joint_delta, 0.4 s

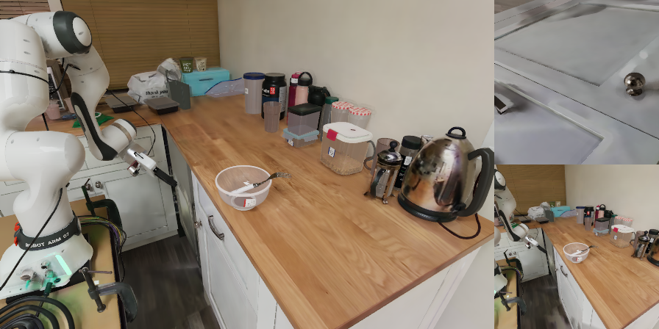R joints 73 31 -17 -134 -64 124 -26, 367 250 -119, 58 -59 -56, 14 75 -64, 58. Camera 184 -720 484, 43 77 -48, 87 -49 0

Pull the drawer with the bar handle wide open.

R437595493472519436343501
